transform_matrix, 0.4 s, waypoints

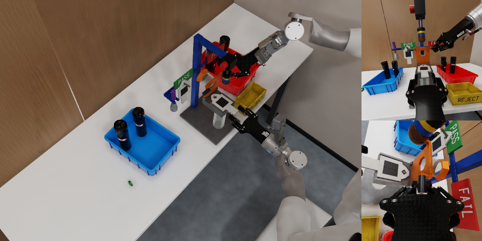R 596 -101 246, 42 70 -58, 82 -2 58, 16. L 496 -38 161, 99 -1 14, -1 -100 0, 48. Camera 168 610 1183, 37 -40 -84, -73 -68 0
right matrix: -0.394 0.817 0.421 0.596 0.715 -0.015 0.699 -0.101 0.577 0.577 -0.578 0.246; gripper: 0.016
left matrix: -0.140 -0.014 0.990 0.496 -0.002 -1.000 -0.014 -0.038 0.990 -0.004 0.140 0.161; gripper: 0.048

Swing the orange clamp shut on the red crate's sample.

right matrix: -0.441 0.765 0.470 0.582 0.717 -0.014 0.697 -0.101 0.539 0.644 -0.542 0.241
left matrix: -0.099 -0.251 0.963 0.488 0.008 -0.968 -0.251 -0.014 0.995 -0.017 0.098 0.184
